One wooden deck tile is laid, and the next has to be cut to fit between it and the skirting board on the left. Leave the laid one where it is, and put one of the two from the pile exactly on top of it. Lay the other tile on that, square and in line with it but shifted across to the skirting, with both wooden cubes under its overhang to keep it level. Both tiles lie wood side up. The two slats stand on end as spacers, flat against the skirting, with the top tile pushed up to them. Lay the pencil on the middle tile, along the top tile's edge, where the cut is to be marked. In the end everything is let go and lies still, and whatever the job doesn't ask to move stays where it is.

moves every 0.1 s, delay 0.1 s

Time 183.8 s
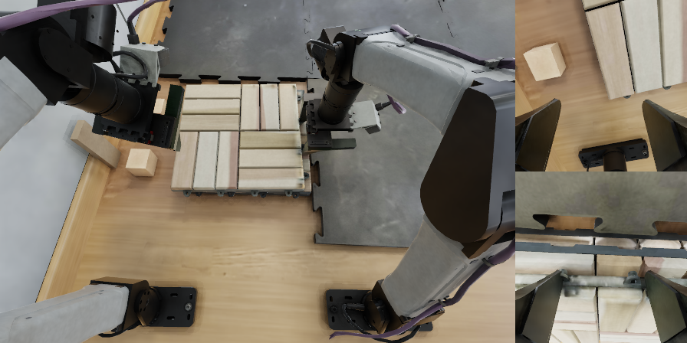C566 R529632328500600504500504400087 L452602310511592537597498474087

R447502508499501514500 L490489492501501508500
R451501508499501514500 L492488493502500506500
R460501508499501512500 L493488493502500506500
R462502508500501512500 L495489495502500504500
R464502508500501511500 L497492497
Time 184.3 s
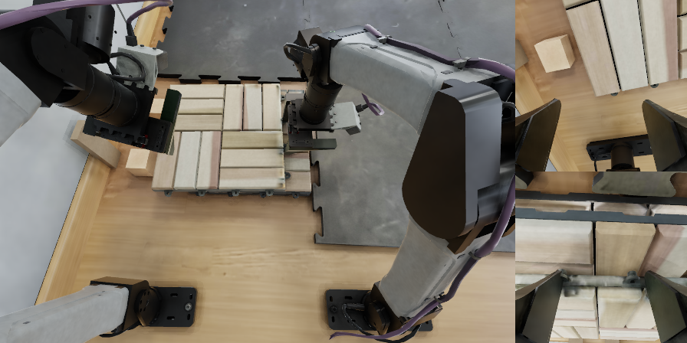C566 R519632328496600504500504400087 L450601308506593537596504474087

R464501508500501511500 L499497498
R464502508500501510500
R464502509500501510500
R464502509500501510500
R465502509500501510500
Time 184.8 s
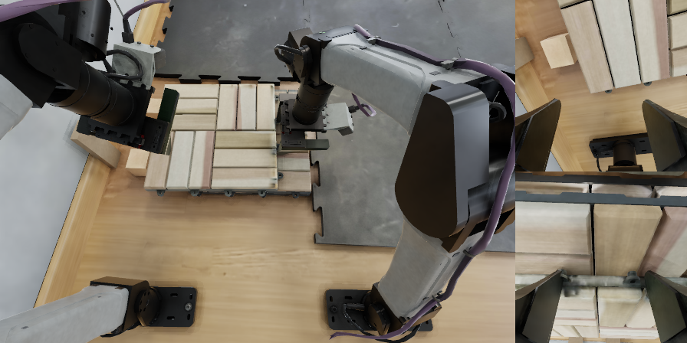C566 R515632328495600503499503400087 L449599308504593537596507473087

R469502508500501510500
R472502508500501509500
R474502508500501509500
R474502508500501509500
R475502508500501509500
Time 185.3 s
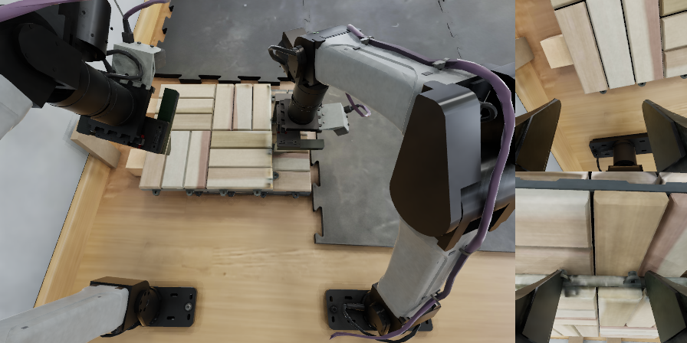C566 R513632328494600503499503400087 L449599308504593537596507473087

R475502508500500509500
R478502507500500509500
R482502505500500508500
R485501505501500507500
R488501504501500505500
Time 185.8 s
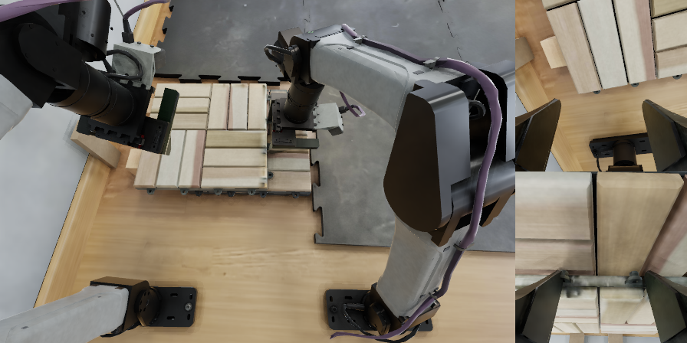C566 R510632329491600502499502400087 L449599308504593537596507473087

R490501504501500504500
R492501503501500503500
R494501503
R495501503
R496501503
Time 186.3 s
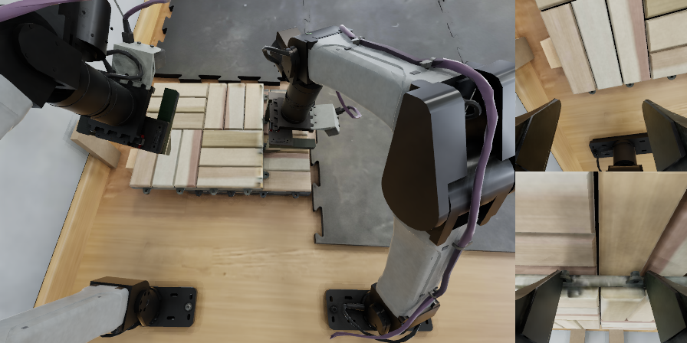C566 R508632330488599503498502400087 L449599308504593537596507473087

R498501502
R498501502
R499501502
R500501502
hold
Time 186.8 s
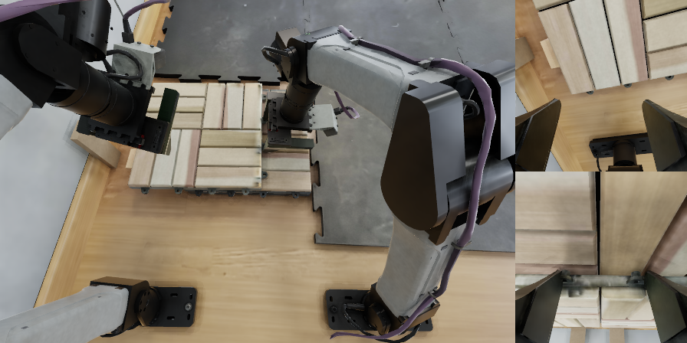C566 R507632330486599503498502400087 L449599308504593537596507473087

hold
R501501501
hold
R501501501
R501501501
hold
R512496501501500499460
R523492501501500499460
R536485500502497498467
R549479497503494497490
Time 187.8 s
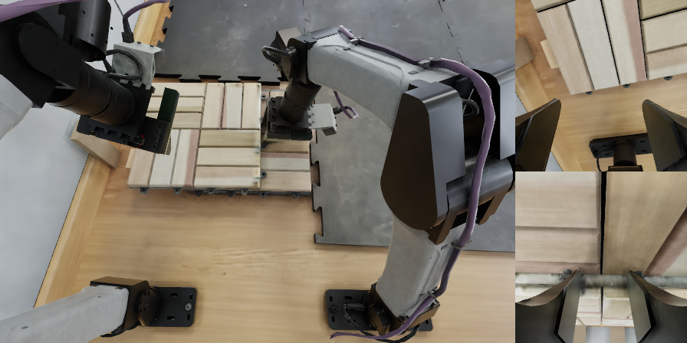C566 R506632331484599504499504400046 L449599308504593538596507473087

R554477495503493495494
R559471490504490493500
R559466487505487493500
R561465483505486492500
R565468479504485490500
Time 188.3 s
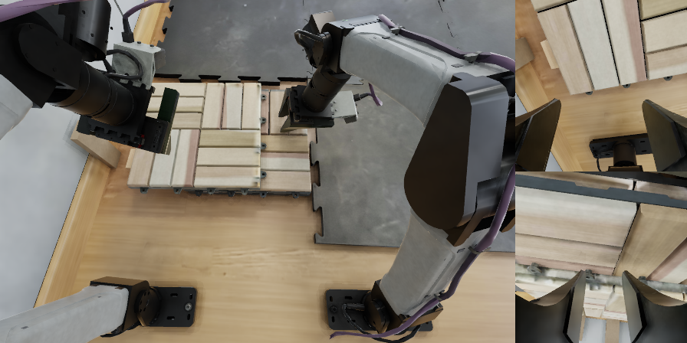C566 R518627336482598511506513401039 L449599308504593538596507473087

R566472476503484489500
R565475473502484489500
R567479471502483488500 L509502504499505501500
R567483470502483488500 L518504508497511502500
R566485469502483488500 L525506511496515503500
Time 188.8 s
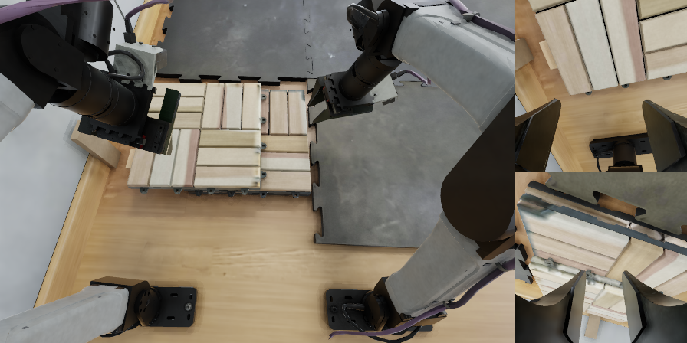C566 R536619337484597519522523405039 L451599308505593537596507471087

R565488469502484488500 L526506515496517504500
R564490469503484488500 L525503516497517504500
R563491470503484488500 L524500517498517504500
R562491472504483488500 L524501517497518503500
R561490475505483488500 L525502515496518503500
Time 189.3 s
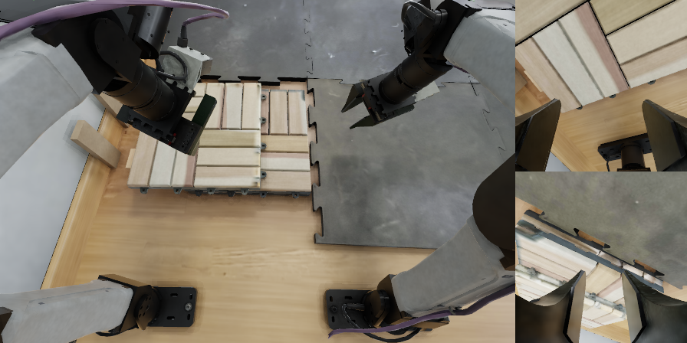C566 R556619333487597522539525411039 L462603312509595531587508451087

R559490475506483489500 L525504513496518503500
R559490475506483489500 L525504511495519503500
R559490475506483488500 L525504510495519503500
R557490475505484488500 L526504510495520502500
R556490475505484488500 L527506508494520502500
